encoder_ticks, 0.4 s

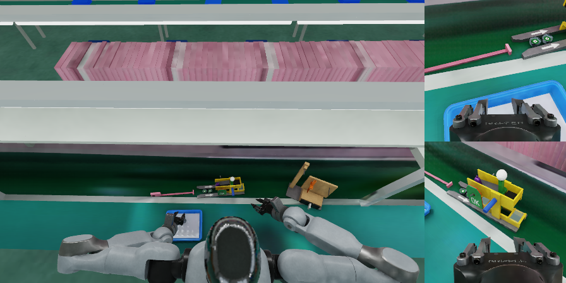R joints 22 0 -88 140 75 -29 12, 345 -169 186, 51 44 -74, 65 -76 0, 38. L joints 51 -4 48 -133 -76 -2 -42, 317 256 51, 64 -13 -76, -20 -98 0, 39. Camera -81 37 1383, 57 3 -82, 2 -100 -2
2293,2044,1049,3641,2906,1716,2190,38,2634,2007,2593,533,1182,2026,1573,39

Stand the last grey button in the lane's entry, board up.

2293,2044,1049,3641,2906,1716,2190,38,2671,2079,2629,525,1220,1949,1619,40
